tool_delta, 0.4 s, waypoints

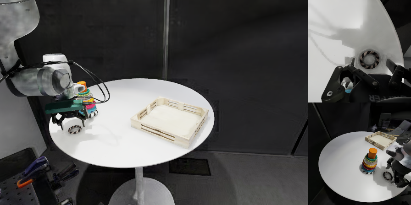R -376 502 658, 1 100 -1, -96 0 -27, 88. Camera 520, 0 48 88, 100 0 0

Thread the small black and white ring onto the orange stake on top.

R498499508500500500500
